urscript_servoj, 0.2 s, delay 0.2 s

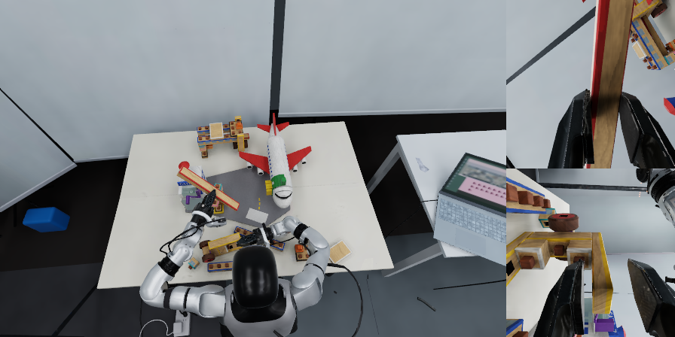R joints -61 -38 62 23 -59 -59 -38, 212 55 122, -22 97 0, -2 0 100, 36. L joints -35 86 -13 -35 37 11 -23, 354 134 294, 92 -39 -9, 15 54 -83, 22. Camera -83 6 1153, 52 -3 -85, -9 -100 -2
servoj([-1.0597, -0.6629, 1.0880, 0.4036, -1.0305, -1.0263, -0.6669]) # right
rq_move(139) # right
servoj([-0.6113, 1.4952, -0.2351, -0.6119, 0.6419, 0.1984, -0.4088]) # left
rq_move(184) # left

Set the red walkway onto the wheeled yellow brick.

servoj([-1.1557, -0.5099, 1.1184, 0.6214, -1.0241, -1.0478, -0.6832]) # right
rq_move(232) # left
